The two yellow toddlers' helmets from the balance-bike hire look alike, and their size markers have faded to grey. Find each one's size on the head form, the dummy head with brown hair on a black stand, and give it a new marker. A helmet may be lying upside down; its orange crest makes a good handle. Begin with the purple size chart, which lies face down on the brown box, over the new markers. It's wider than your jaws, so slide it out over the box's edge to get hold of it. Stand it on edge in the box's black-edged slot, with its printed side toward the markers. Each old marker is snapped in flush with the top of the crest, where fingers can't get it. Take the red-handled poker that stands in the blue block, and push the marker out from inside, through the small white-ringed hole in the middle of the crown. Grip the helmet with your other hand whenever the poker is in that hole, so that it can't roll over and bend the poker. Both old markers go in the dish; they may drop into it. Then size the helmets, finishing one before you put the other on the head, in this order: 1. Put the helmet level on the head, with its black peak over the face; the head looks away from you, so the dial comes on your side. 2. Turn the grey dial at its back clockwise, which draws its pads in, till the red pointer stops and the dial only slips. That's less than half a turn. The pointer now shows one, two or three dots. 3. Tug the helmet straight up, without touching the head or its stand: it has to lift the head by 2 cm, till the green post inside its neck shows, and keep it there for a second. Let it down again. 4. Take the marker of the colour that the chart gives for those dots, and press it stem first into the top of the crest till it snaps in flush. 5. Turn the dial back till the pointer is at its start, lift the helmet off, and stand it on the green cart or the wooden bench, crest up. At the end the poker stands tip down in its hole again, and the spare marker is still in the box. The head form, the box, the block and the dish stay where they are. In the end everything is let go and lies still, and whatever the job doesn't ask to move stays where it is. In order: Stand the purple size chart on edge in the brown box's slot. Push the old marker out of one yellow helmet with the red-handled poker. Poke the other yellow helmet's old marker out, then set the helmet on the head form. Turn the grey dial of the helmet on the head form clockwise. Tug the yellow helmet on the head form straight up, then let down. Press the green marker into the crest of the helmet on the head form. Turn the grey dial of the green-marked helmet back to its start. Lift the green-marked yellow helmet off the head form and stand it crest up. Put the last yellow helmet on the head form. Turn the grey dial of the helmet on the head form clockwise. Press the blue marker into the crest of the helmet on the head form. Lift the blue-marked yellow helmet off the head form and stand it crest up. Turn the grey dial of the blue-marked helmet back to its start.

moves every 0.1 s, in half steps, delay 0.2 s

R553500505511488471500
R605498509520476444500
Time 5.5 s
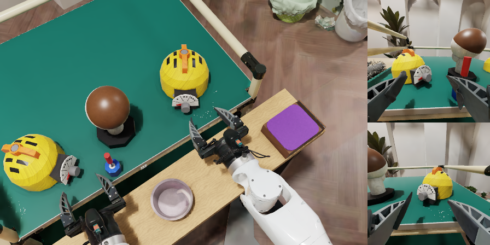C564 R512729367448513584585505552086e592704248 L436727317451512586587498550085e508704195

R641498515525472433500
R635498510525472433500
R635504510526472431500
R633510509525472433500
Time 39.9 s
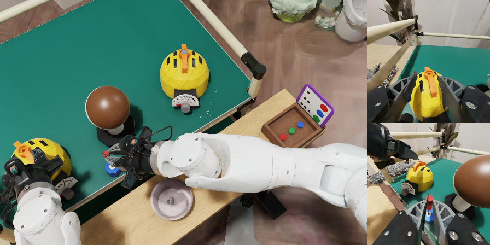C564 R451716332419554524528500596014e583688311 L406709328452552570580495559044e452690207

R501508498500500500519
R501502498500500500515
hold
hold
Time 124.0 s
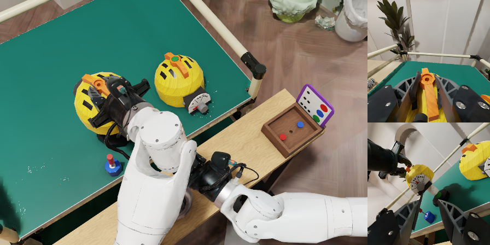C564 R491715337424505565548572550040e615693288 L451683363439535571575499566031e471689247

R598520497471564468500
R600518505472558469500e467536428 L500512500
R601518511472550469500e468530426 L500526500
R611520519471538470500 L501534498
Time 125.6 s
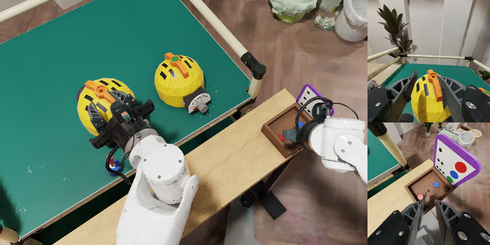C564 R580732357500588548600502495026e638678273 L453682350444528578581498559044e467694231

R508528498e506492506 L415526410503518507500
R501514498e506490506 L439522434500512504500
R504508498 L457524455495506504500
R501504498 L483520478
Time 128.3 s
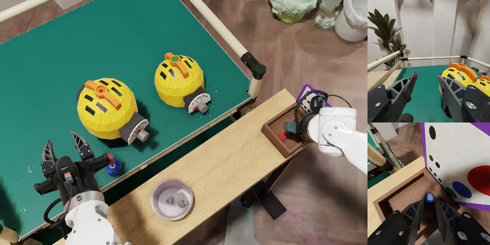C564 R584747367502589545600500496022e637678280 L434685330458521588590500543044e450687197

R500500500500500500484
R500500500500500500484
R500484500
R500470500
R500460500
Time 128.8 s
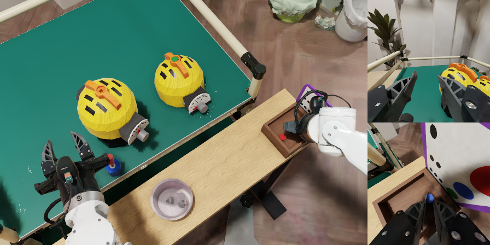C564 R584747367502589545600500496018e637678281 L434685330458521588590500543044e450687197

R500462500
R500476500
R500490500
hold
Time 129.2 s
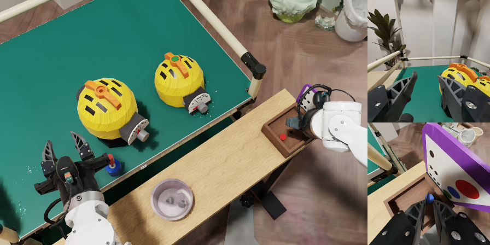C564 R584740368501589545600501496018e638676281 L434685330458521588590500543044e450687197

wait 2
R491468499
R484438499
R437428506507492500490
R399438503507488500490
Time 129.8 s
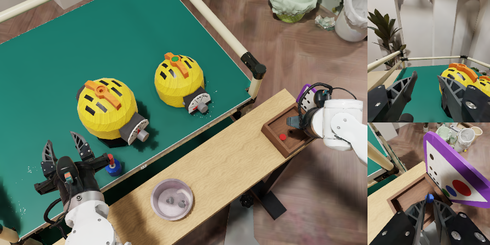C564 R584737366502590544600500496018e637676282 L434685330458521588590500543044e450687197

R373446497506486501490e461494586
R371444500507486500490e449496591
R372444498508486498490
R367444498506486501490
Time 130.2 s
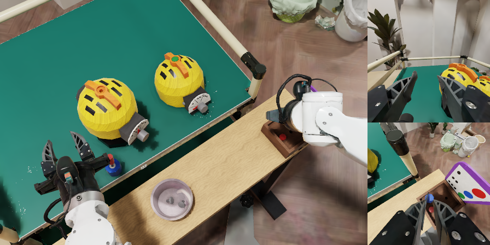C564 R565725366500588547600499502018e632674295 L434685330458521588590500543044e450687197

R373444499507484500490
R379442505509484496490
R374440502508484498490e407406600
R368434505508482498490e395410586
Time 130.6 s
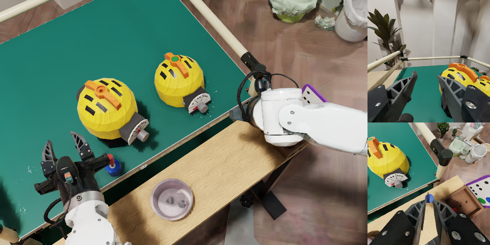C564 R540716364495587549599499511018e619666315 L434685330458521588590500543044e450687197

R365432506506480499490
R372434505506480499490
R380440501503480499490
R378440500500478500490
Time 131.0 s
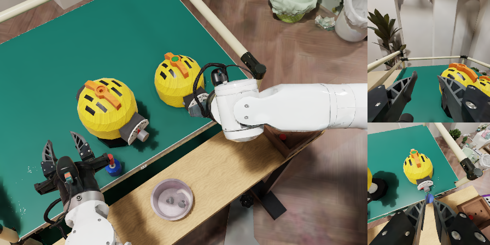C564 R515705363490586550597498524018e600652330 L434685330458521588590500543044e450687197

R378442500500476500490
R380440501499476502490e407444506
R379440498496476502490e408434500
R382436505498476499490
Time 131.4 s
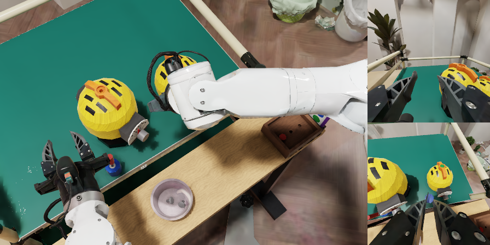C564 R490695362482587547592497540018e580645333 L434685330458521588590500543044e450687197

R380440501496474500490
R379440498496474500490
R398454501497480501490e416450469
R416470500496484502490e428454467
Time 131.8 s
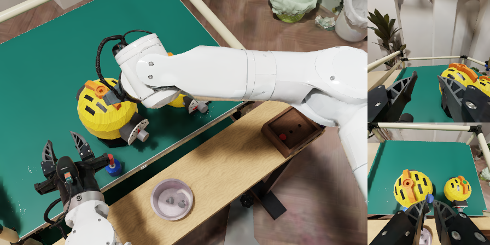C564 R466684361474588539582498558018e562635331 L434685330458521588590500543044e450687197

R459504510500494500490
R484530507
R497530501
R498514496
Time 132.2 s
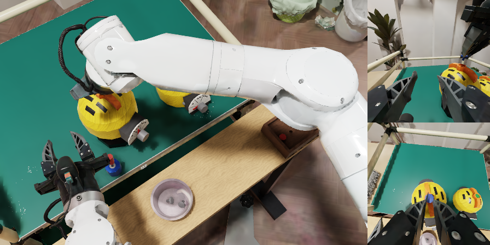C564 R452680361470589535576500565018e550629326 L434685330458521588590500543044e450687197

hold
hold
hold
hold
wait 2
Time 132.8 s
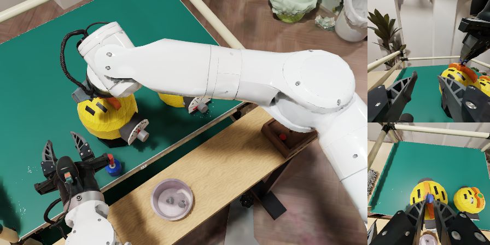C564 R452683361470589535576500565018e549631326 L434685330458521588590500543044e450687197

hold
R501504498
R505508496
R505512496
R503512502
R502512501
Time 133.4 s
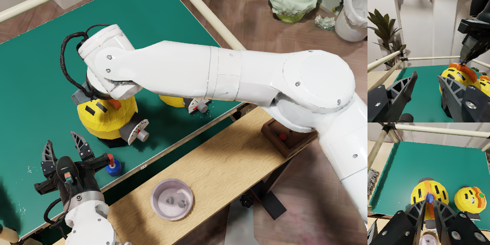C564 R452684360470589535576500565018e550631327 L434685330458521588590500543044e450687197

R502512501e502490501
R502512501e500488500
R500510500
R500504500
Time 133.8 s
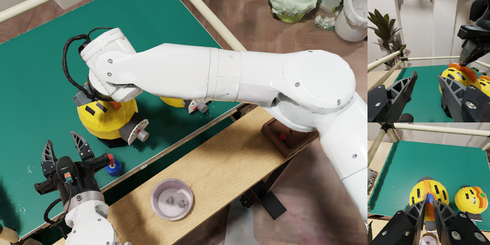C564 R452686361470589536576500564018e550631327 L434685330458521588590500543044e450687197

hold
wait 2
R501502498501498498514
R501502498501498498510
R501502498500498500507
